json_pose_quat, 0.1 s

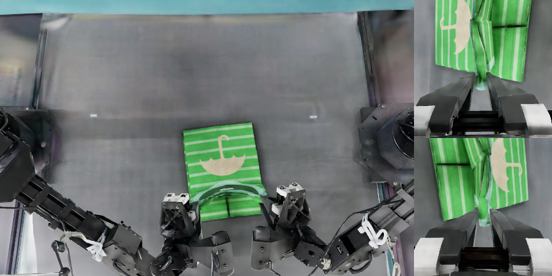R -143 -125 86, 57 45 -69, 78 -4 62, 11. L -156 23 84, 62 -33 -71, -78 -16 -61, 12. Camera -239 -3 902, 28 0 -96, -1 -100 0
{"right": {"position": [-0.143, -0.125, 0.086], "rotation": [0.073, 0.608, 0.688, 0.389], "gripper": 0.011}, "left": {"position": [-0.156, 0.023, 0.084], "rotation": [0.106, -0.668, 0.640, -0.365], "gripper": 0.012}}

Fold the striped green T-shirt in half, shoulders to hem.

{"right": {"position": [-0.145, -0.120, 0.087], "rotation": [0.070, 0.605, 0.687, 0.396], "gripper": 0.000}, "left": {"position": [-0.161, 0.020, 0.088], "rotation": [0.099, -0.668, 0.636, -0.374], "gripper": 0.000}}
